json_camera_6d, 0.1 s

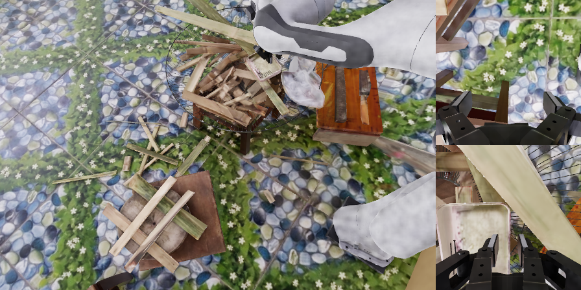R 178 -283 818, 17 31 93, 87 -49 0, 24. L -113 413 557, 3 41 91, 79 55 -27, 85. Camera 987, -2 -38 -92
{"right": {"position": [0.178, -0.283, 0.818], "rotation": [-0.456, -0.815, 0.357, 0.873, -0.488, 0.002], "gripper": 0.024}, "left": {"position": [-0.113, 0.413, 0.557], "rotation": [0.608, -0.731, 0.309, 0.793, 0.547, -0.268], "gripper": 0.085}}

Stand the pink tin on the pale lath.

{"right": {"position": [0.178, -0.283, 0.817], "rotation": [-0.456, -0.815, 0.357, 0.873, -0.488, 0.002], "gripper": 0.022}, "left": {"position": [-0.113, 0.413, 0.557], "rotation": [0.608, -0.731, 0.309, 0.793, 0.547, -0.268], "gripper": 0.085}}
